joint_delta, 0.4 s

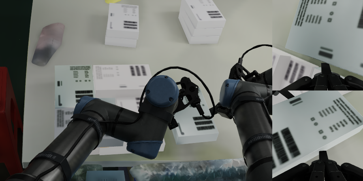R joints -103 -132 -64 -66 125 -77, 775 -424 84, 24 53 -81, 91 -42 0, 0. L joints -117 -137 -60 -37 90 45, 766 -269 87, 52 -26 -82, -83 -37 -41, 1. Camera 6 0 924, 71 -15 -69, -11 -99 11

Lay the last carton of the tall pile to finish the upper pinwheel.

R521517478520499522500 L515525466513486514499
